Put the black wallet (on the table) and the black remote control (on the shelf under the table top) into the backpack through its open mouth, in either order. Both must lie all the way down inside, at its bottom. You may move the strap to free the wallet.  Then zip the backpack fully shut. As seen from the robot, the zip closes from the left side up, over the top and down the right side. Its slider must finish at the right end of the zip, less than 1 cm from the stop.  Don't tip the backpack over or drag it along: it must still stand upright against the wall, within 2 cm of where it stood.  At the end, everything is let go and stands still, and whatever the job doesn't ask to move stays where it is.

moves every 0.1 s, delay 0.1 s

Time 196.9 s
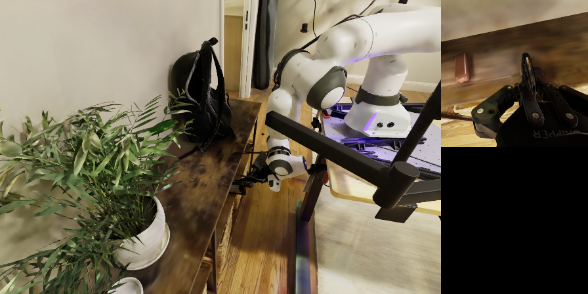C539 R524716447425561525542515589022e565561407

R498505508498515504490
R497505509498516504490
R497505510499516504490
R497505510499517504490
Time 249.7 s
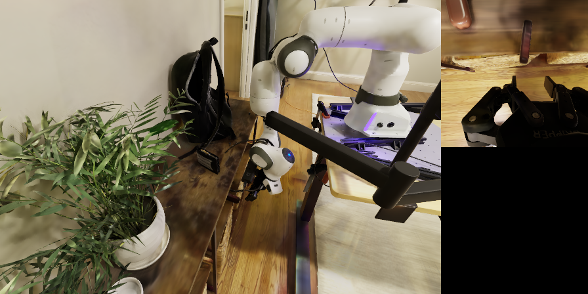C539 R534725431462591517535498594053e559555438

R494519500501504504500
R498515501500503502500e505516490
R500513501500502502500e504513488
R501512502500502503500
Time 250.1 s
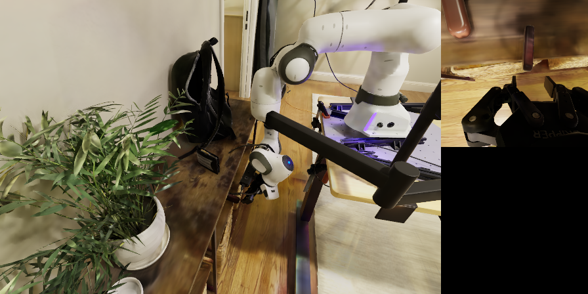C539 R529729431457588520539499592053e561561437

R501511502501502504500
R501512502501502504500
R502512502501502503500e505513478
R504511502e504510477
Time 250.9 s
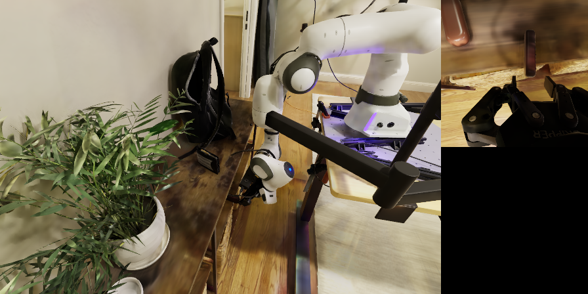C539 R526732430451584523543500590053e562565432

R509505503
R508505502
R506503499
R502501498
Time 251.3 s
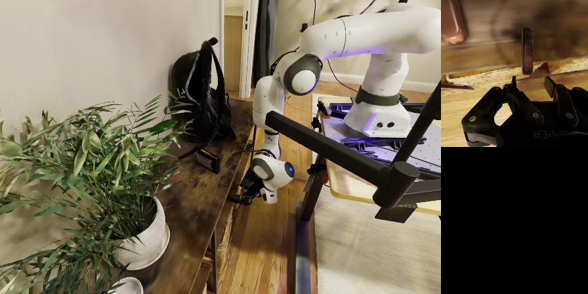C539 R528733432452585523543499590053e562565431

R500500498
hold
hold
hold
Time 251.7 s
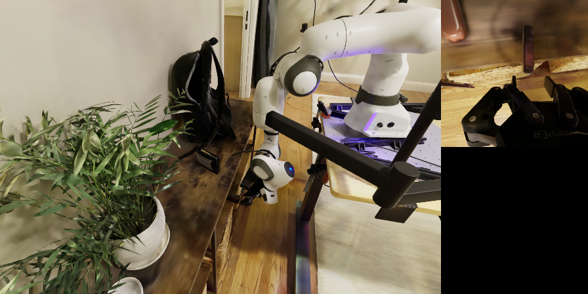C539 R528733431453585523542500591053e563565430

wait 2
R496500502
R492500503
R487501505
R486501506500501501500e502505497
R489502506e502505495
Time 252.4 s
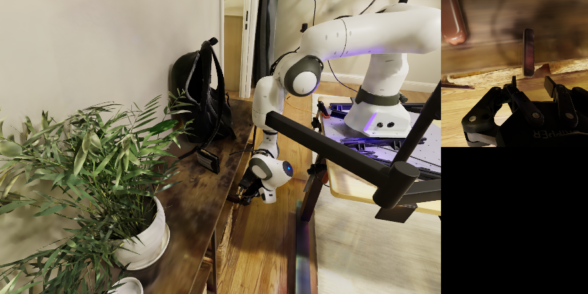C539 R526733432452585522542500591053e563565430

R491503505
R492504503
R492504503
R492504503
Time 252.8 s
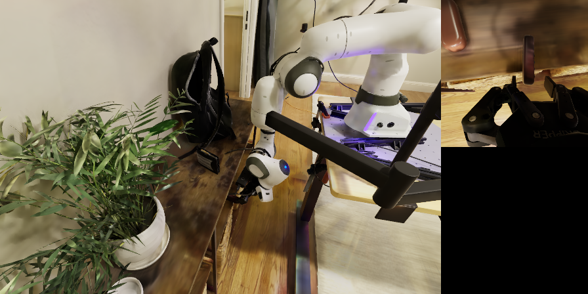C539 R523733434452585522542500591053e563566430

R492504504
R494503504
R495503503e503505494
R498503503501501500460e502504494
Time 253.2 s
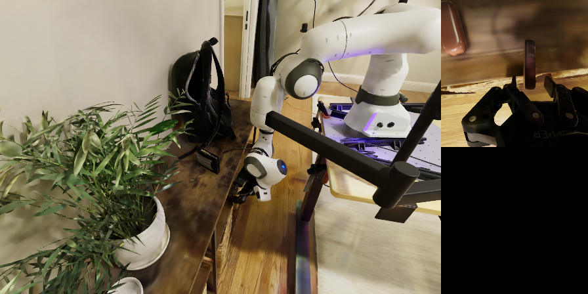C539 R521733434452585522543501590053e563567430

R499503501501501500460
R499503500501501500460
R500502500501501500460
R500502501501501500469
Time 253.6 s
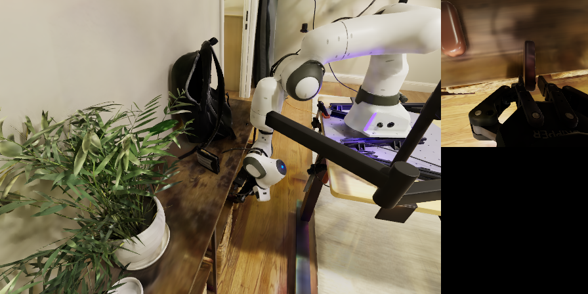C539 R520733435452585522543500590026e564567429

R500502501500501500478
R500502501500500500479
R500502501500500500479
R501502501
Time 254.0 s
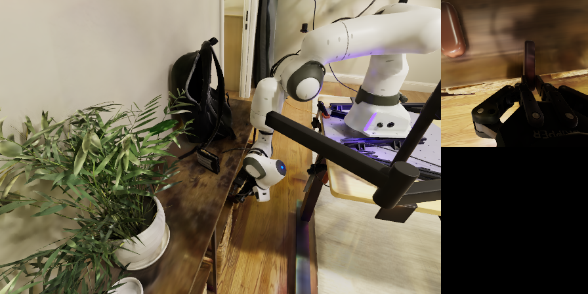C539 R520733435452585523543500590021e564568428

R502502501
R503502501
R504502500
R504502500
R504502500
R504502500
R504502500
R504502500
R504502500
R504502500
R504502500
R504502500
R504502500
R504502500
R504502500
R504502500
R505499500
R505497500
R506493499
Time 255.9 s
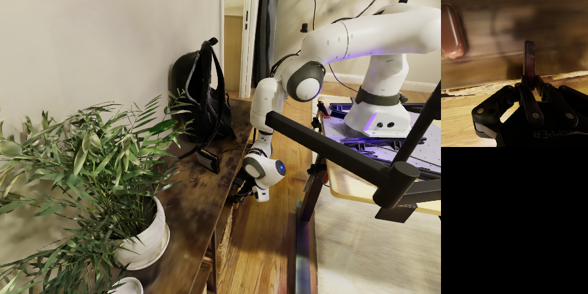C539 R519733435452584523543500590021e564568428

R507489499
R505483498
R499475497
R489473497
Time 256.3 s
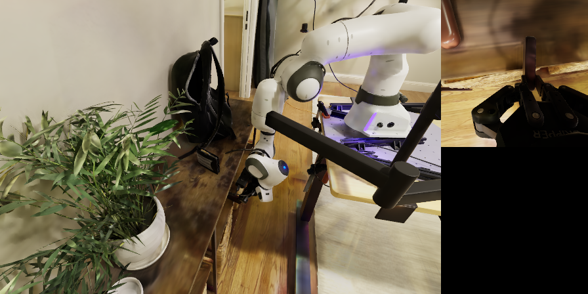C539 R526735435455586523543499590021e564568428

R481471497500500504490
R474471498500500505490
R471471498500500506490
R471472498500500506490
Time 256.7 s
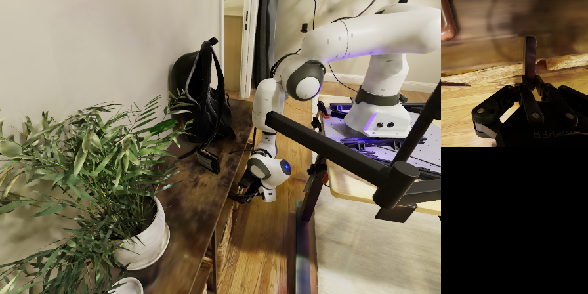C539 R529735435457587523544498590021e563566428

R472473498500500506490
R475475498500499505490
R480479498500499504490
R485484498
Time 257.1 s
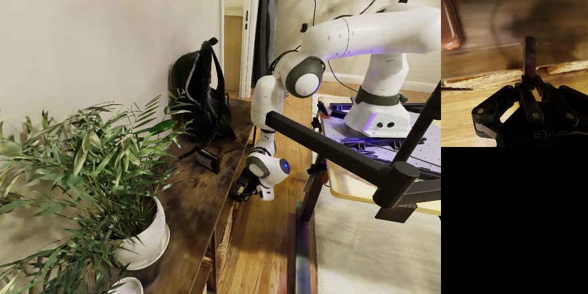C539 R525731435454586523544499590021e562564428

R491491498
R496497498
hold
R501504500
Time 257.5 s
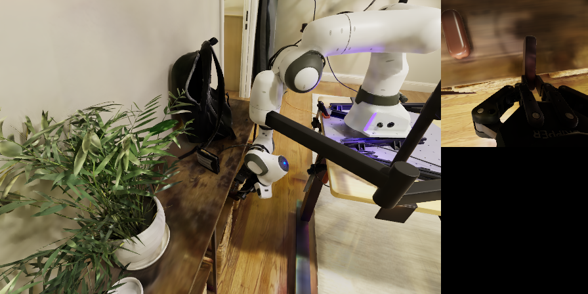C539 R521727434452585523544500590021e560560428

R501504501
R500504502
R500504502
R500504502
R499504502
R499503501
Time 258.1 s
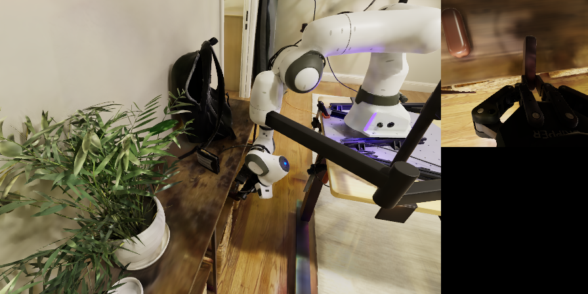C539 R522727434452585523543500590021e561560427

R498503501
R497502500
R497502500
R499501499
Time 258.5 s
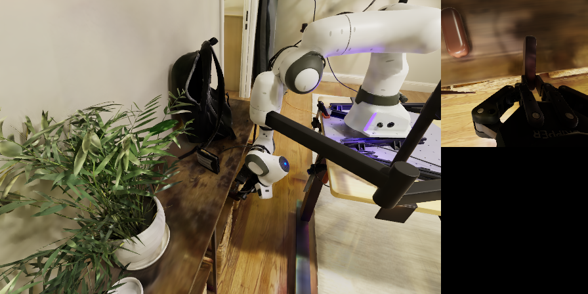C539 R522728434452585523543500590021e561561427

hold
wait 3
R504500503
R507500507500501501490
R514499514500503502490
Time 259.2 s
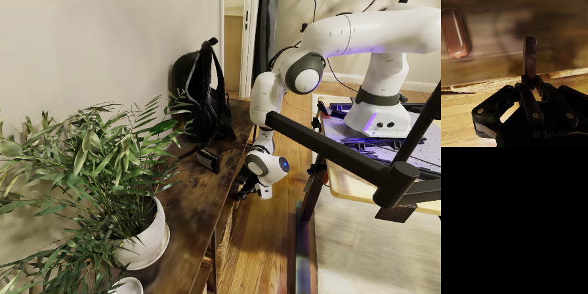C539 R522728434452584523543500590021e561561427

R520498521501504504490
R527495527500506505490
R532493531500507506490
R535488534499509506490e495487504
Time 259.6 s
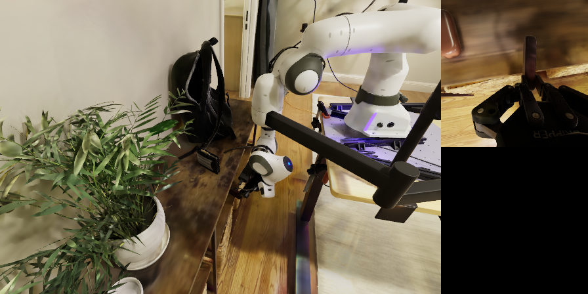C539 R526729439449583524546502589021e561562428

R537484536498511507490e494485503
R528483527498509506490
R526476525497511506490
R525470525495514506490
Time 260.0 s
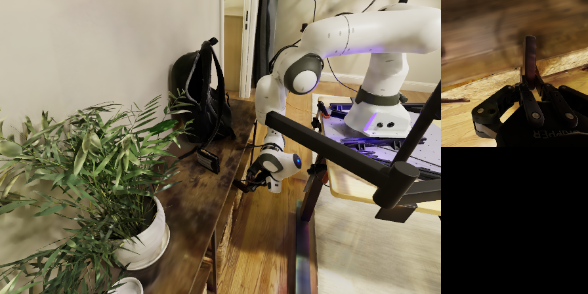C539 R537729450447580528555507583021e561561430

R522468524495514505490e490472501
R522460526494518505490e488463504
R521454527493521505490
R517445523492523505490
